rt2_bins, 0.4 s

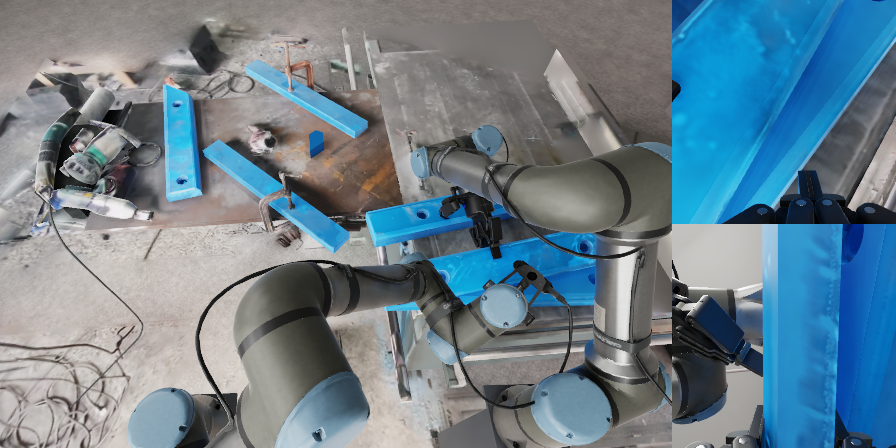R 380 -364 101, -92 -16 -36, 35 6 -93, 40. L 256 -378 94, 35 -45 -82, -79 -62 0, 0. Camera -103 47 995, 56 0 -83, -3 -100 -1

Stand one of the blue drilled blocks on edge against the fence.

0 130 129 145 130 118 128 254 113 126 133 128 128 128 255
